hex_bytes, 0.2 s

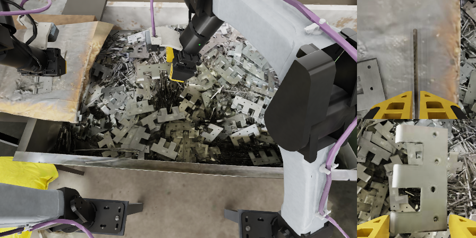R -30 425 328, -52 85 -8, -16 0 99, 51. L -346 435 341, 0 90 45, 100 2 -4, 3. Camera 661, -2 92 39, 100 3 0

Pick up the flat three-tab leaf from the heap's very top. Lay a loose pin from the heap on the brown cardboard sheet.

8008008008008008008E47D28028527E57BD7F6FFF
